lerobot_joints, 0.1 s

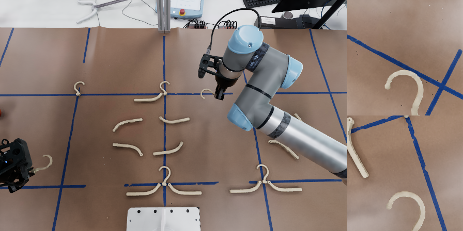R joints 45 -56 94 -92 119 -16, 537 -227 120, 0 0 -100, 95 -32 0, 17. L joints -27 -69 -128 -116 -109 -8, 254 452 116, 0 0 -100, -89 -45 0, 17. Camera 190 -22 798, 36 -3 -93, -3 -100 2
{"right_j1.pos": 45.0, "right_j2.pos": -55.6, "right_j3.pos": 93.5, "right_j4.pos": -92.2, "right_j5.pos": 119.0, "right_j6.pos": -16.4, "right_grip.pos": 20, "left_j1.pos": -27.2, "left_j2.pos": -69.5, "left_j3.pos": -127.8, "left_j4.pos": -115.6, "left_j5.pos": -108.6, "left_j6.pos": -8.2, "left_grip.pos": 19}

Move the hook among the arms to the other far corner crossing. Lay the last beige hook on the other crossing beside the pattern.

{"right_j1.pos": 46.1, "right_j2.pos": -57.3, "right_j3.pos": 92.5, "right_j4.pos": -90.1, "right_j5.pos": 119.6, "right_j6.pos": -8.5, "right_grip.pos": 0, "left_j1.pos": -24.9, "left_j2.pos": -70.0, "left_j3.pos": -127.0, "left_j4.pos": -116.4, "left_j5.pos": -107.1, "left_j6.pos": -15.1, "left_grip.pos": 0}
